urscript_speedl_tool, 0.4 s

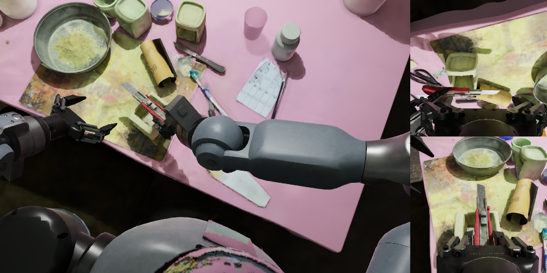R -115 866 267, -47 77 43, 68 1 74, 35. L -245 806 255, 46 74 49, -77 6 64, 103. Camera 977, 0 97 23, 100 0 0

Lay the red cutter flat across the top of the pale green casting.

speedl(in_tool([0.009, -0.026, 0.026, 0.03, -0.02, -0.04]), a=5) # right
rq_move(255) # right
speedl(in_tool([0.000, 0.000, 0.000, 0.00, 0.00, 0.00]), a=5) # left
rq_move(1) # left
